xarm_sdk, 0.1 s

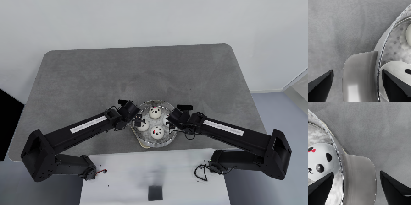R 206 -159 82, 46 -7 -89, -13 -99 1, 65. L 245 110 76, 44 -7 -89, -17 -98 -1, 65. Camera -98 -1 855, 49 -2 -87, -5 -100 0
right.set_servo_cartesian([206.3, -158.5, 82.1, 179.3, -27.5, -7.1])
right.set_gripper_position(601)
left.set_servo_cartesian([244.6, 110.1, 76.5, -179.2, -26.6, -10.4])
left.set_gripper_position(603)

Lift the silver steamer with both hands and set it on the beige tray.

right.set_servo_cartesian([204.4, -160.9, 91.9, 179.0, -27.8, -7.1])
right.set_gripper_position(614)
left.set_servo_cartesian([244.7, 110.7, 89.9, -179.0, -27.5, -10.3])
left.set_gripper_position(613)
